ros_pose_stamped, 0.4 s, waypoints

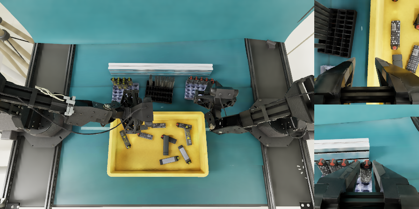R 147 -212 93, 95 -9 -31, -9 -100 1, 19. L 32 66 96, 26 -50 -83, -96 -5 -28, 31. Camera -158 24 806, 29 -1 -96, 0 -100 1
right_pose: {position: {x: 0.1475, y: -0.2123, z: 0.0926}, orientation: {x: 0.809, y: -0.032, z: 0.586, w: 0.032}}
right_gripper: {position: 0.0186}
left_pose: {position: {x: 0.0316, y: 0.0662, z: 0.0965}, orientation: {x: 0.667, y: -0.684, z: 0.283, w: 0.083}}
left_gripper: {position: 0.0313}

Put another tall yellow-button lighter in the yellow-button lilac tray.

right_pose: {position: {x: 0.1475, y: -0.2121, z: 0.0900}, orientation: {x: 0.809, y: -0.031, z: 0.586, w: 0.033}}
right_gripper: {position: 0.0042}
left_pose: {position: {x: -0.0359, y: 0.0947, z: 0.0929}, orientation: {x: 0.672, y: -0.715, z: 0.190, w: -0.034}}
left_gripper: {position: 0.0320}
